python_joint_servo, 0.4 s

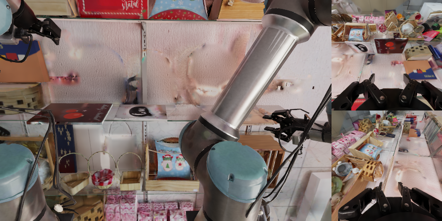R joints 14 -60 111 -82 -24 -73, 464 -548 33, 81 55 -21, 5 29 96, 52. L joints 56 -146 134 -129 -62 -20, 373 291 361, 83 1 -55, 0 100 2, 88. Camera -342 -67 418, 93 -5 -38, -4 -100 2
right.servo_j([0.238, -1.044, 1.936, -1.440, -0.422, -1.272])
right.gripper.move(0.052)
left.servo_j([0.983, -2.551, 2.340, -2.253, -1.084, -0.342])
left.gripper.move(0.088)

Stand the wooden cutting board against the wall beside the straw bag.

right.servo_j([0.218, -0.891, 1.826, -1.125, -0.358, -1.454])
